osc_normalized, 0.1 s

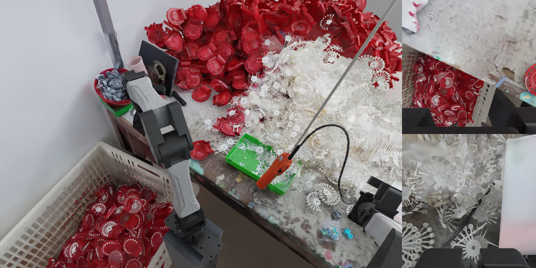R 371 -190 463, 66 2 -75, 3 -100 -1, 0. L 146 527 557, 22 9 -97, 43 -90 1, 33. Camera -202 7 1302, 49 39 -78, 62 -78 0

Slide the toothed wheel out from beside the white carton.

[-0.031, 0.015, 0.001, -0.006, 0.001, -0.020, 1.00, 0.000, 0.000, 0.000, 0.000, 0.000, 0.000, 0.08]
